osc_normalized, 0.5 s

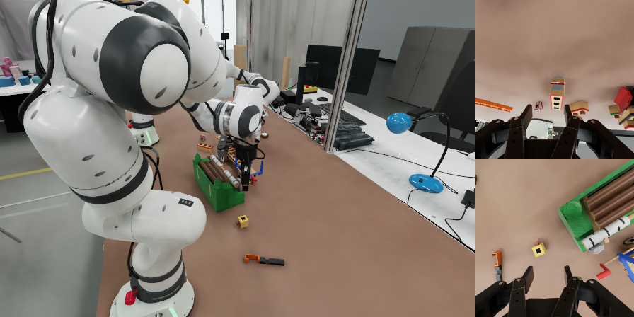R 325 -307 177, -2 -3 -100, 40 92 -3, 56. L 521 327 93, -68 16 -71, -16 -98 -7, 56. Camera 53 -936 716, 30 79 -53, 93 -36 0

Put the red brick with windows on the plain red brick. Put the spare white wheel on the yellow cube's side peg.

[-0.021, -0.137, -0.269, -0.001, -0.001, 0.328, -0.28, -0.002, -0.004, 0.004, 0.004, -0.005, 0.000, -0.27]
